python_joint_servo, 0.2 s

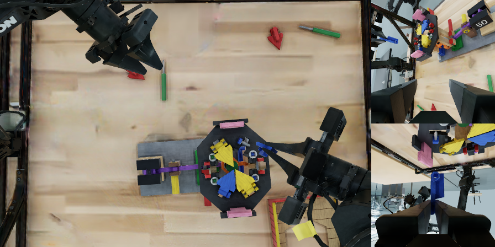R joints 21 66 62 -36 40 28, -10 -126 289, 38 77 -50, -90 44 -1, 5. L joints 41 105 94 -66 56 -40, 139 83 248, -55 -64 -54, 0 64 -77, 50. Camera 3 -4 870, 5 3 -100, 0 -100 -3
right.servo_j([0.373, 1.146, 1.075, -0.635, 0.699, 0.482])
right.gripper.move(0.005)
left.servo_j([0.721, 1.833, 1.635, -1.157, 0.976, -0.693])
left.gripper.move(0.050)

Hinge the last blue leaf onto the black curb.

right.servo_j([0.376, 1.143, 0.935, -0.500, 0.701, 0.483])
right.gripper.move(0.000)
